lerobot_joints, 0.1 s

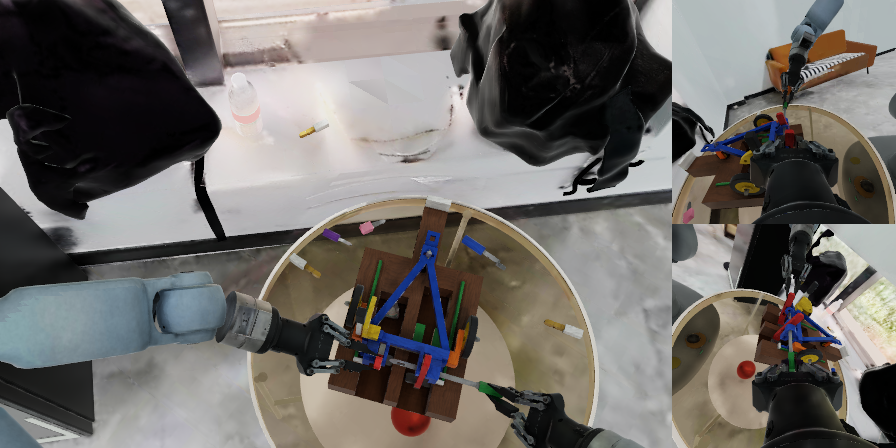R joints -136 -12 75 116 21 13 -18, 390 -135 171, 29 74 -61, 85 10 52, 13. L joints -28 -16 88 -119 -47 -7 22, 355 50 200, 20 -86 -47, -97 -12 -20, 19. Camera 129 17 1232, 37 15 -92, 39 -92 0
{"right_j1.pos": -135.8, "right_j2.pos": -12.5, "right_j3.pos": 75.0, "right_j4.pos": 115.8, "right_j5.pos": 21.2, "right_j6.pos": 13.2, "right_j7.pos": -18.3, "right_grip.pos": 12, "left_j1.pos": -27.6, "left_j2.pos": -16.0, "left_j3.pos": 88.0, "left_j4.pos": -118.9, "left_j5.pos": -46.9, "left_j6.pos": -7.4, "left_j7.pos": 22.1, "left_grip.pos": 18}

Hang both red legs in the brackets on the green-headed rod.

{"right_j1.pos": -135.8, "right_j2.pos": -12.5, "right_j3.pos": 75.0, "right_j4.pos": 115.8, "right_j5.pos": 21.2, "right_j6.pos": 13.2, "right_j7.pos": -18.3, "right_grip.pos": 7, "left_j1.pos": -27.6, "left_j2.pos": -16.7, "left_j3.pos": 87.7, "left_j4.pos": -118.0, "left_j5.pos": -47.3, "left_j6.pos": -7.6, "left_j7.pos": 22.4, "left_grip.pos": 0}
